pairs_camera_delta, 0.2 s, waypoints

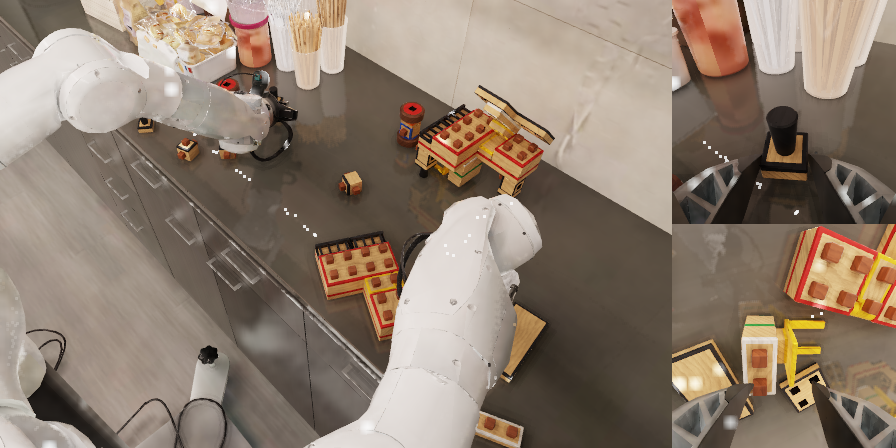R 181 110 797, 11 34 93, -49 -80 35, 40. L -142 -274 1218, 13 -35 93, 98 16 -7, 31. Camera 807, 0 -63 -78

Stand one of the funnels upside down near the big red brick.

R: position x=-42 y=-31 z=+19 rotation rx=+5.0 ry=-5.4 rz=+1.1 grip=-1 | L: position x=+1 y=+3 z=-30 rotation rx=-9.2 ry=+3.6 rz=-5.8 grip=-31
